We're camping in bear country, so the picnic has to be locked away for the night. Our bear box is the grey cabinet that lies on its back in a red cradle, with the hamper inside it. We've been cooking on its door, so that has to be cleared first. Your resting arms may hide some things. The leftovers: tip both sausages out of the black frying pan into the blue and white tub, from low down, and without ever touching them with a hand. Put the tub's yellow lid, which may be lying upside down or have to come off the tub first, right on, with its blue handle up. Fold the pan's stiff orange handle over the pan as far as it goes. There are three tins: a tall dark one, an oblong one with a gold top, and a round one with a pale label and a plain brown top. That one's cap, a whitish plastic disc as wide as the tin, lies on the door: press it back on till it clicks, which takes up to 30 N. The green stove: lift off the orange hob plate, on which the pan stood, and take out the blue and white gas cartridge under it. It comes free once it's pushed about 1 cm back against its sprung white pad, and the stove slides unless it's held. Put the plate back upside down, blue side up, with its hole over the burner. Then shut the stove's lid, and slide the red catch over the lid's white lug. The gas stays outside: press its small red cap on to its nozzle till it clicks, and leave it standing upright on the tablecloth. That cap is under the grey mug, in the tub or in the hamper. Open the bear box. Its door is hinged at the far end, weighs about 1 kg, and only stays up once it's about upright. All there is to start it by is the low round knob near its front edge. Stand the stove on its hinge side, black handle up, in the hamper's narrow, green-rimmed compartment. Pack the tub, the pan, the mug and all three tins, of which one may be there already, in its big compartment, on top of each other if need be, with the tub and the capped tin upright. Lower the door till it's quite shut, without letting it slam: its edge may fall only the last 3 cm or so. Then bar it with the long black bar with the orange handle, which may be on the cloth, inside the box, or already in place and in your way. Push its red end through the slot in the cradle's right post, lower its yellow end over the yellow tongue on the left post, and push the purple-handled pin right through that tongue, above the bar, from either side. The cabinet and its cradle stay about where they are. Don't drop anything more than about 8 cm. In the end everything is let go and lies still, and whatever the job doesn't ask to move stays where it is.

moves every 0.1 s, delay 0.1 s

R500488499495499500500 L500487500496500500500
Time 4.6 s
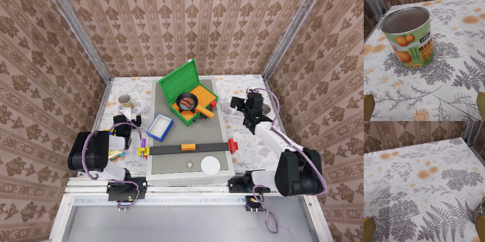C561 R579674378517549586598502480093 L413700370482540590598515513093

R500475499491498500500 L500473499492500500500
R499456489487495500500 L500448501494500500500
R498444478486492500500 L500429502
R499449460481490500500 L500433494493501498500
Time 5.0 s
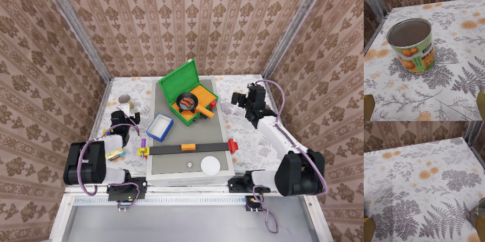C561 R578665379515555582598501482093 L413689371482542589598515513093

R499453448477488500500 L500442487487501497500
R497457443475487501500 L499448477482502496500
R496461440473486501500 L498450468479502494500
R495465437473486501500 L497455456476502492500
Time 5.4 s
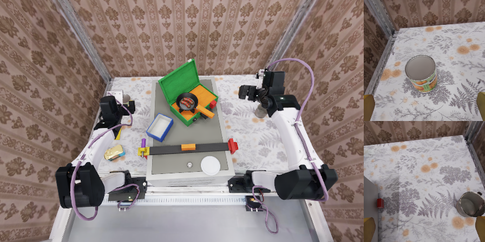C561 R579645369508566575600500490093 L413665371483546587598515511093

R494470438473486501500 L498458448473503491500
R494483446477488501500 L500468446473503491500
R494492454481490501500 L502475446473504491500
R495496461485493501500 L504486451474504491500
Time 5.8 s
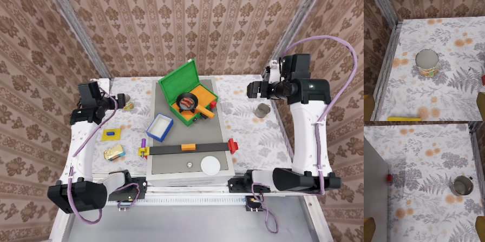C561 R579631356501577564600499500093 L410646361486561578599510510093

R496498474490495501500 L504489455475504491500
R497500483493496501500 L505491458478504492500
R498503489495497501500 L505489462482504493500
R499500493497498501500 L506490466485503494500
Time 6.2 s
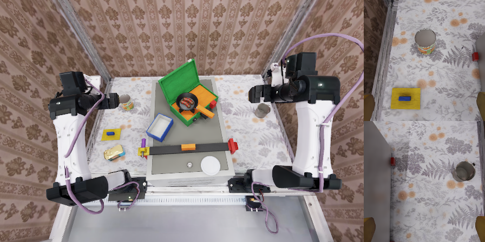C561 R578630349498583556600500504093 L409638351491575565600505508093

R499498496 L506494473489503495500
R499497497 L505495477491503496500
R499498497 L504495480493502497500
R499499498 L503492484495502497500
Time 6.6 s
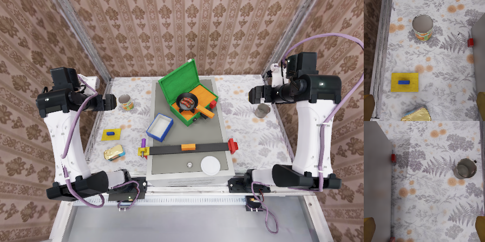C561 R578630348497584555600500505093 L410635345494581558600502507093

L503492486496502498500
L503492487497502498500
L503492487497502498500
L503492487497501498500
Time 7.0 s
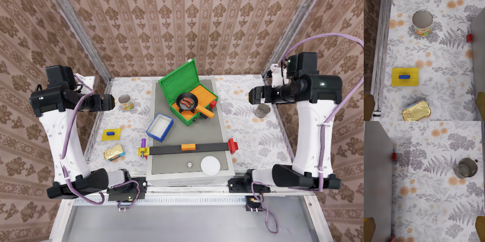C561 R578630347496584554600501506093 L410633342495583556600502506093

L503493489498501498500
L503496491498501498500
L503498493498501498500
L502498494
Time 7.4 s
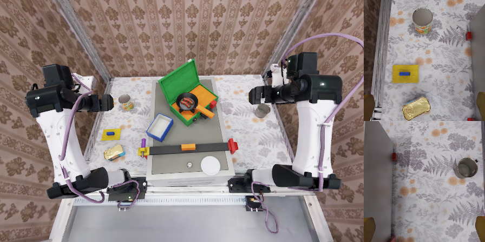C561 R578630347496584554600501506093 L410631340495583555600502507093

L502497495
L502497495
L503498496
L502499498
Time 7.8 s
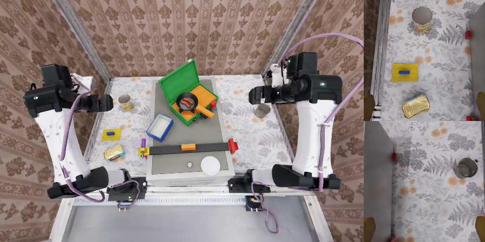C561 R578630347496584554600501506093 L410631339496584554600501506093

hold
hold
hold
hold
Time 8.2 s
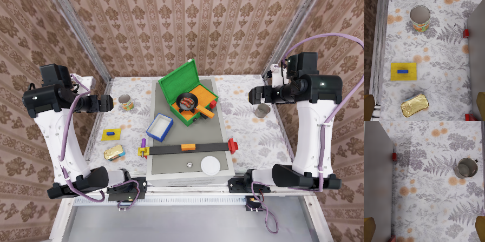C561 R578630347496584554600501506093 L410630339497584554600500505093

hold
R494498494503496503500 L510498498503504497500
R487497488505492507500 L521496496506508494500
R478495480506488510500 L534493492509512492500
R471491474509486511500 L544490489512515492500
R473490478509487510500 L540488491512514494500
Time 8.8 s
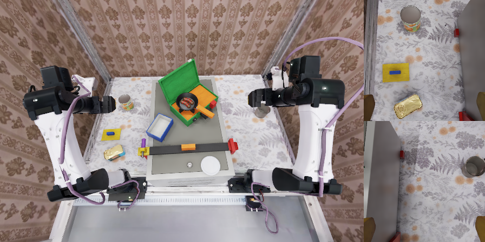C561 R575630344488583555599507511093 L415630337505583556600494499093

R472491478509487510500 L541486494514514493500
R470492479509486511500 L541486497514513492500
R473495482507488510500 L536489499512511492500
R471492480508487511500 L538486498513511491500
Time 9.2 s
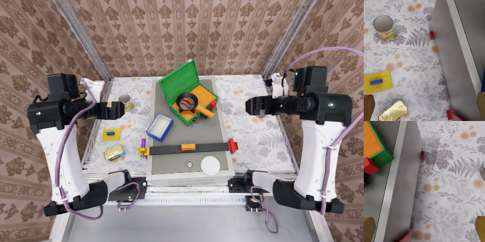C561 R568628336474577558596516522093 L428628333519577561598489482093

R469491479509486511500 L540484498514511491500
R473493482508487510500 L536486498513510492500
R470492480509487511500 L537484498514510491500
R468491479509486512500 L538483498514510489500
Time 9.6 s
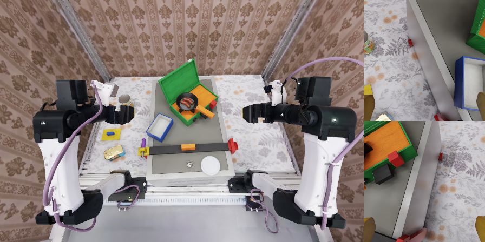C561 R561626329462571559592523532093 L440626330533570563594485468093

R471493482508488510500 L535484499513509490500
R473491482508489510500 L532482500513508490500
R476491484507490510500 L529482501512507491500
R478493486506492510500 L527484501511506492500
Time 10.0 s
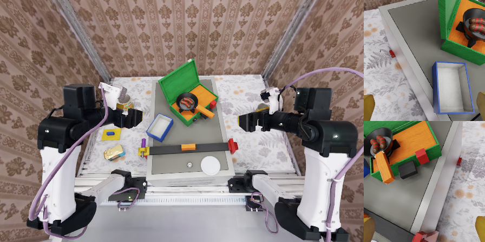C561 R554624322450563559586527544093 L451624328546563563587482455093

R480493488505493509500 L523485502510505493500
R484494492504494507500 L514487504509501494500
R487494494504495507500 L510487505509500495500
R489496495503496506500 L509488504508500495500
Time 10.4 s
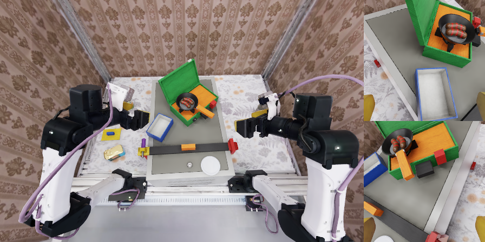C561 R549622318442558558581530550093 L458622326554558561582480446093

R488497494503496505500 L509488503508500495500
R488496494503495505500 L509489503507500495500
R490496495503496505500 L509489503507500496500
R492497496503497504500 L509489503507500496500
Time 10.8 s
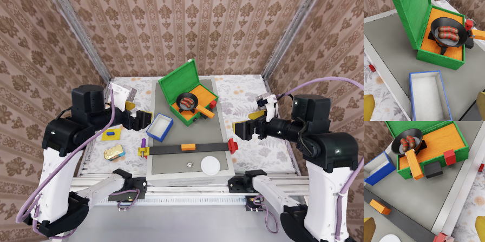C561 R547622316438556556578532554093 L461621326558556560579479443093

R491497496502497504500 L507490503507500496500
R493498497502497504500 L504491505506498496500
R496498499502499503500 L502492505506497496500
R497499500502499503500 L502492505506497497500
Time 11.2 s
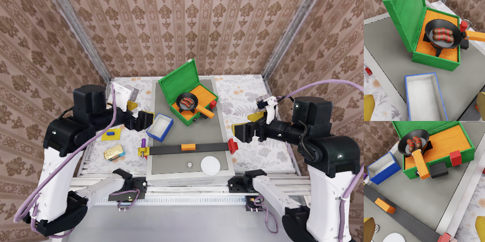C561 R545621314436554555576533556093 L463621326560554559578479441093

R496499500502499503500 L501492504506498497500
R496499500502499503500 L500491504506497497500
R497498501 L500491504505498497500
R498497500 L500493504504498498500
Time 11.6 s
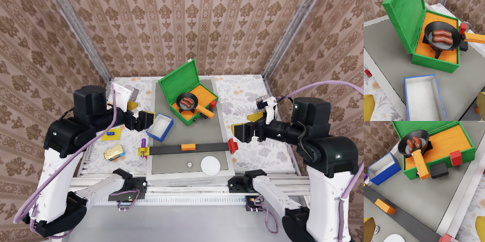C561 R545621315436553555576534556093 L463620326560552561578479441093

R498498500 L501496503
L501499502
hold
hold
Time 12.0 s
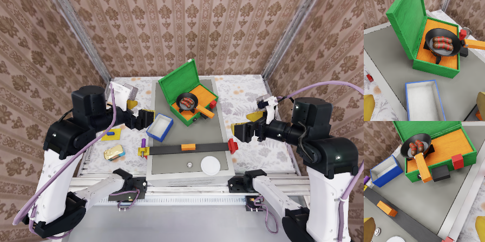C561 R545620315435551556575534557093 L463618327560549563578480441093

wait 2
R496505503506498499493 L489507503497499503500
R492509507512497498493 L479512506494497507500
R489512513515496497484 L468519508492493510500
R490507520518497497488 L466523504489493511500
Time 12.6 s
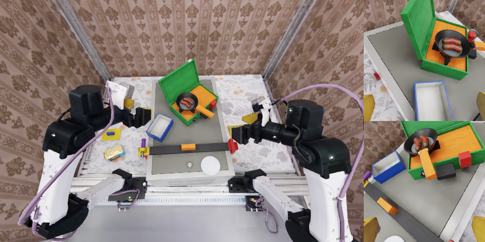C561 R541625314431550553571532563084 L458619329554551567583482447093

R493502524518499497494 L471522501489496510500
R491503527518499497488 L470524501488495510500
R490504526519497496488 L468524501488495510500
R491502523519497496494 L471522499489495509500
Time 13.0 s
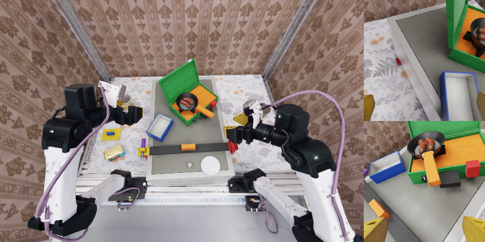C561 R537630318428544553567524571066 L447625333540560569590486460093

R491501523520497496488 L470522500489495509500
R490502522520497496488 L469522501489494509500
R491503521518497495494 L469522502489493509500
R493500520516498496492 L469522501489493509500
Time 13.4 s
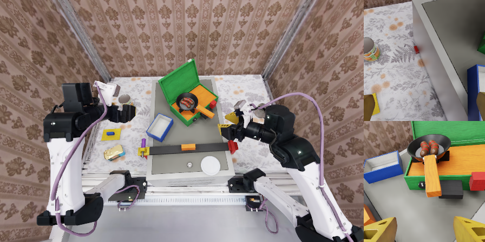C561 R532634322425539553562515577052 L436631336527568568595491471093

R495496518514499496492 L470522500489494508500
R496497515511500497500 L471523500488494507500
R497499513509500497500 L476522499488495506500
R499501512507501496500 L484520497489497505500
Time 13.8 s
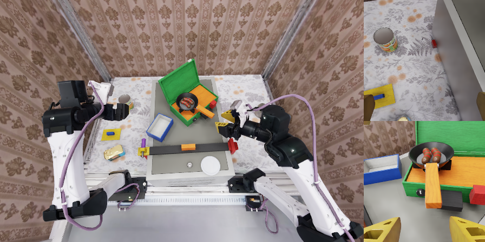C561 R530634325423534553559506581044 L427634339516573566598496480093

R500501511505502496500 L487518495490498504500
R501501510504502497500 L487517494490498503500
R502501509503503497500 L487518495490498502500
R503501509503503497500 L489519495490498502500
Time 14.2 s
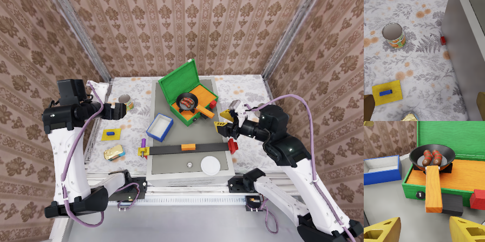C561 R529634325422533553557504582044 L423636340511575565599499484093

R503501509503503497500 L490518495490499501500
R502501508502503497500 L490517495490499501500
R502501506502502498500 L490517496490499501500
R502499503 L494515494491500501500
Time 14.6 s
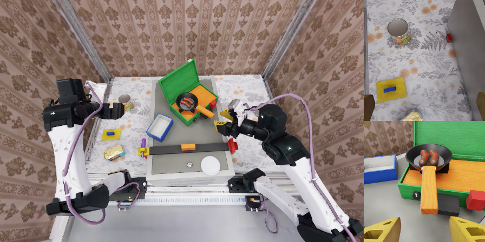C561 R529635327424534555559502581044 L420638341508577563599500487093

R501498500 L496513493492500500500
L497512492492500500500
L498512492492500500500
L498512492492501500500
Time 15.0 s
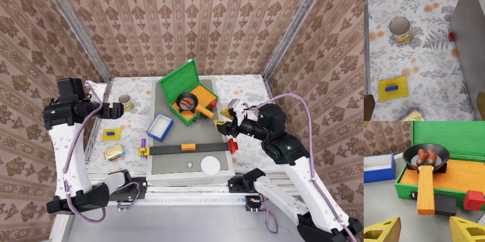C561 R529635328424534556559500581044 L419638341507578563599501488093

L499512492492501500500
L499510493493501499500
L500507495495501499500
L500503496
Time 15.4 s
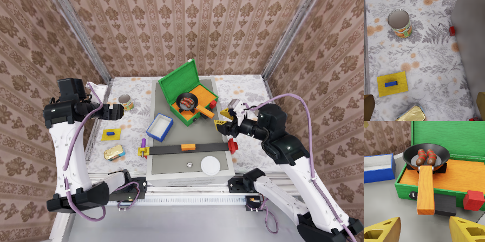C561 R529635328424534556559500581044 L418641340507581559599500487093

L502500498
L502499500
L502498501
L502498501
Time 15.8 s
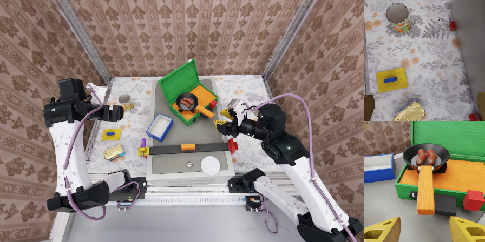C561 R529635328424534556559500581044 L418642339507582556599500487093

L502498501
L502498501
L501498501
L501498501
L501498501
L501498501
L500498501
L500498501
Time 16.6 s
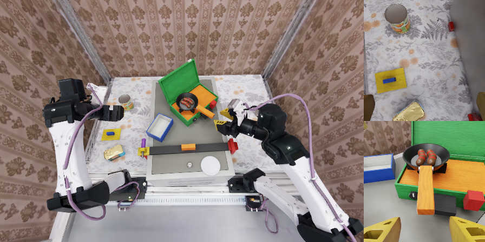C561 R529635328424534556559500581044 L418642339508582557599499487093

R495502505500502501500 L500498501
R489505509501503501500 L500498501
R484507513501503502500 L500498501
R484511516499504501500 L500498501
R487510517499504501500 L500498501
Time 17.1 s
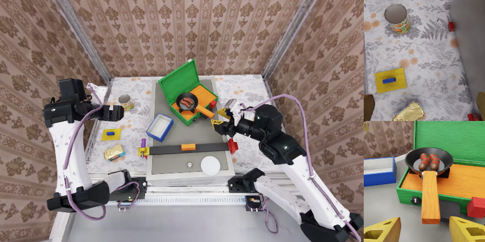C561 R526635329424533556559498581044 L418642339508582557599499487093

R492506512499503501500 L500498501
R494505510499503501500 L500498501
R494504507
R492505507
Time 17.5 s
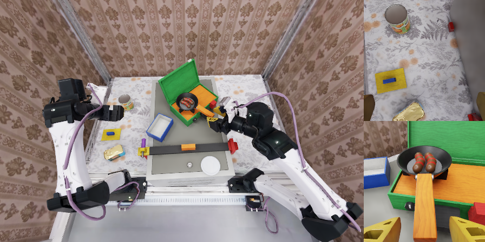C561 R523637333426534558561499579044 L418642339508582557599499487093

R492507507
R492508506
R492508506
R493507505
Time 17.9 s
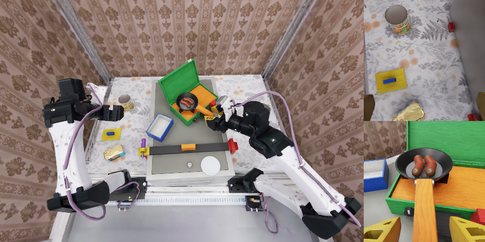C561 R521638334426534558561499579044 L418641339508582557599499486093

R496506504
R497506502
R498506501
R498506501
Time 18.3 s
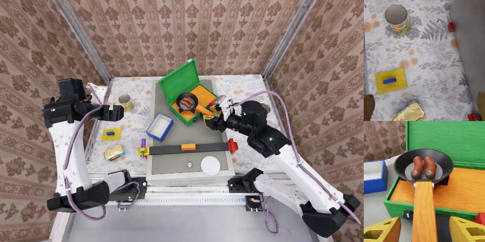C561 R520638335426533558561499579044 L418641339508582557599499486093

R498506501
R498505501
R499503501
hold
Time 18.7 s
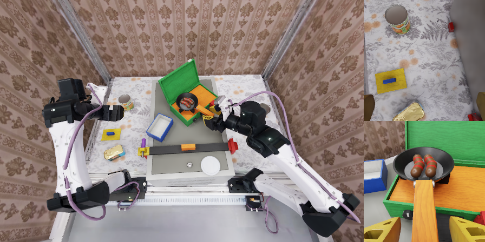C561 R520639335426534558562500579044 L418641339508582557599499486093

hold
hold
R500501500500500500460
R500501500499500500460
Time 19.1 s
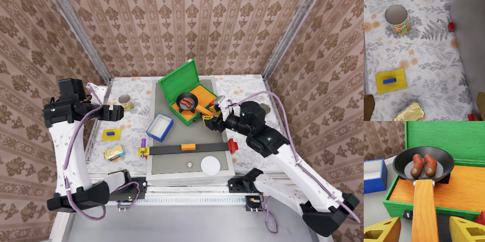C561 R519640336426534558562500579033 L418641339508582557599500486093

R500501500499500500479
R500500499500500500482
R500500499500500500482
R500500499500500500482
R500496499499501499490
R500491499498502499490
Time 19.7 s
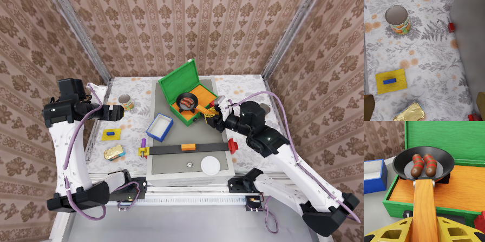C561 R519640336426534558562500578019 L418641339508582557599500486093

R497482495498505501490
R495475490497507503490
R490472481497508506490
R488470478497510509490
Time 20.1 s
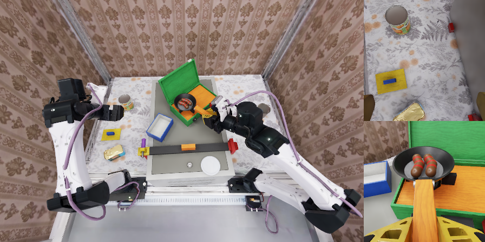C561 R516638333427535558563503577019 L418641339508582557599500486093

R487472476496512510490
R489471477496514511490
R490471479496515512490
R489473483496515512490
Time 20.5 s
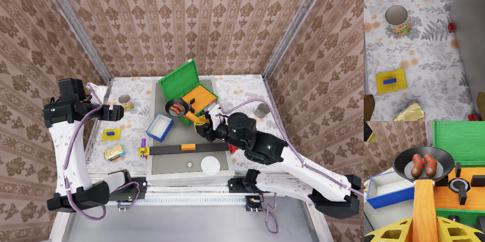C561 R507633321426534558565511575019 L418641339508582557599500486093

R486480485496515511490
R484482486496515510490
R481484487496514510490
R480483490497514511490
